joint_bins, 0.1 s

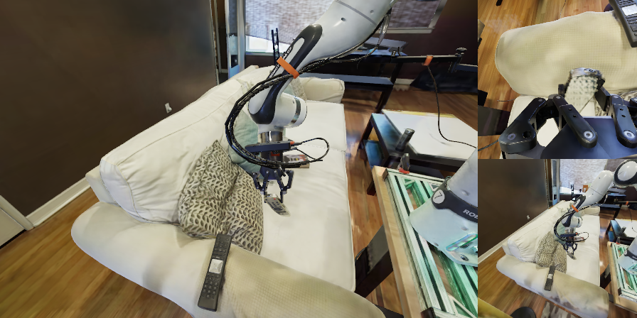R joints -27 33 18 -124 33 123 53, 446 59 288, -29 65 -70, 95 12 -28, 49. Camera 384 480 766, 32 -73 -60, -92 -38 -2

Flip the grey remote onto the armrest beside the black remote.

126 129 132 127 137 127 124 29
